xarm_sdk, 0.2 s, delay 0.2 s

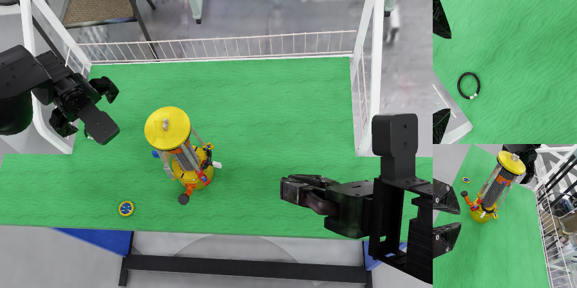R 366 -189 229, 42 64 -64, 35 -77 -54, 14. L 553 260 70, 17 19 -97, -74 68 0, 93. Camera 160 -200 874, 38 19 -91, 10 -98 -16
right.set_servo_cartesian([365.8, -188.5, 229.4, -139.9, -33.2, -0.2])
right.set_gripper_position(130)
left.set_servo_cartesian([552.7, 260.2, 69.8, 179.8, 14.9, -132.5])
left.set_gripper_position(844)

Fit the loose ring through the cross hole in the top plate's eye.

right.set_servo_cartesian([366.0, -188.5, 229.6, -139.9, -33.2, -0.2])
right.set_gripper_position(131)
left.set_servo_cartesian([553.9, 262.7, 57.8, 180.0, 15.0, -132.4])
left.set_gripper_position(432)
